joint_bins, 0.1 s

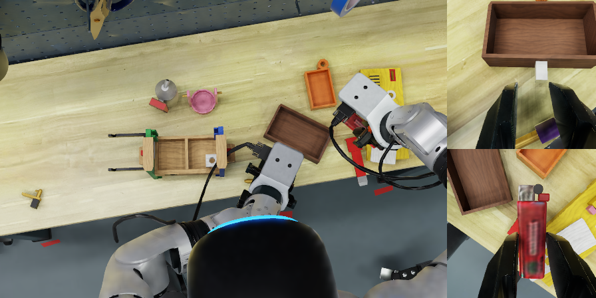R joints -54 -65 63 10 58 43 19, 274 -211 74, 22 20 -95, 66 -75 0, 23. L joints -46 10 -79 20 -59 14 44, 240 -79 19, 61 -34 -71, -51 -86 -3, 28. Camera 103 32 1029, 17 -2 -99, -11 -99 0

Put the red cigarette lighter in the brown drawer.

123 138 131 127 124 130 126 0 125 143 129 100 120 140 137 120
